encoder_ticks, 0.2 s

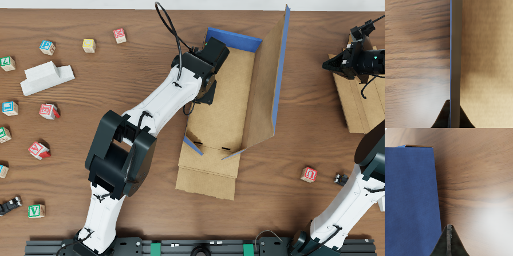R joints -24 129 119 -76 -46 -9, 459 -326 177, 33 62 -71, -11 -72 -69, 0. L joints -34 126 103 -54 -10 -20, 420 18 78, 27 2 -96, -19 -98 -8, 2. Camera 40 41 903, 32 -2 -95, 0 -100 2
1777,3521,3400,1178,1522,1943,0,1663,3484,3219,1438,1935,1823,2

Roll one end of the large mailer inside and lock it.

1775,3536,3402,1182,1510,1949,0,1691,3522,3180,1474,1957,1584,0
